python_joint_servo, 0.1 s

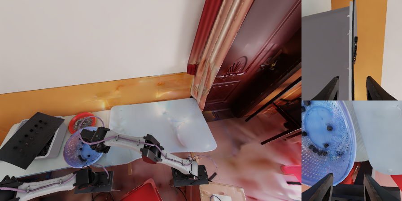R joints 74 148 147 -72 0 90, 155 249 173, 8 29 -95, -26 -92 -30, 36. L joints 108 139 62 66 84 -80, 25 746 143, 91 41 -2, 1 2 100, 31. Camera -91 -40 944, 62 -4 -79, -6 -100 0
right.servo_j([1.288, 2.581, 2.558, -1.248, -0.004, 1.562])
right.gripper.move(0.036)
left.servo_j([1.885, 2.420, 1.086, 1.149, 1.469, -1.403])
left.gripper.move(0.031)

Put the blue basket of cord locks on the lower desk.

right.servo_j([1.287, 2.600, 2.570, -1.257, -0.007, 1.563])
left.gripper.move(0.032)
